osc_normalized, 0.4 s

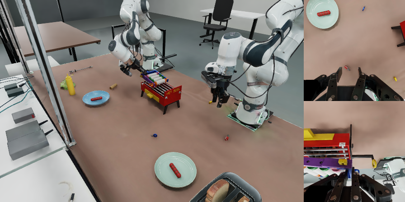R 336 -142 196, -70 2 -72, -7 -100 4, 8. L 330 470 242, 0 0 -100, -41 -91 0, 45. Camera 1126 908 806, -53 -65 -55, -78 63 0

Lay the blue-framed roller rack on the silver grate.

[-0.002, -0.001, -0.059, 0.005, -0.002, 0.001, 1.00, 0.000, 0.000, 0.000, 0.001, 0.003, 0.001, -0.07]
